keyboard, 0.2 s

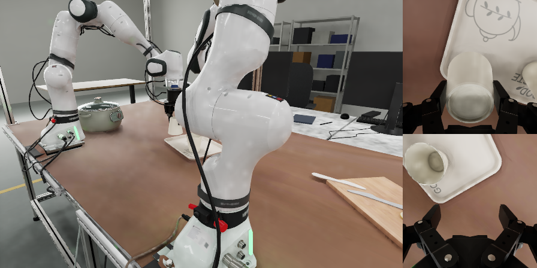R 57 309 1038, -4 100 -1, 100 4 1, 88. L -135 350 1201, 0 100 -1, 79 0 -62, 61. Camera 469, 0 33 95, 100 0 0

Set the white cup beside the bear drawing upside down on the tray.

L> f11 x40
